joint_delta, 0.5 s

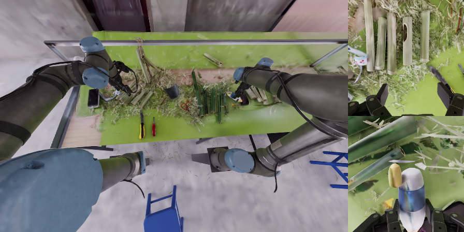R joints -104 -114 -103 -62 92 -72, 499 -599 46, -12 7 -99, 84 -52 -14, 48. L joints -81 -88 -112 -71 91 41, 469 296 193, 0 -1 -100, -52 -85 1, 87. Camera 48 15 760, 38 -7 -92, -8 -100 4

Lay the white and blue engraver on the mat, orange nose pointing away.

R531583509411489487459 L500500500500500500501
